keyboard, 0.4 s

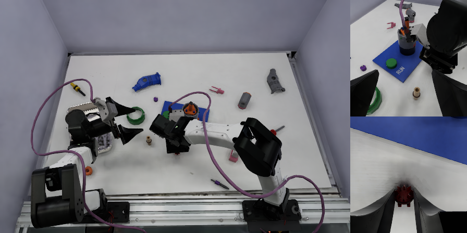R 12 946 393, -2 92 39, 100 -2 9, 29. L -137 787 436, 92 0 40, 40 -1 -92, 85. Camera 969, 0 87 50, 100 -1 0

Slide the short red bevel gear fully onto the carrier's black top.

R> d3 r68 w14 i7 q4 j14 x29
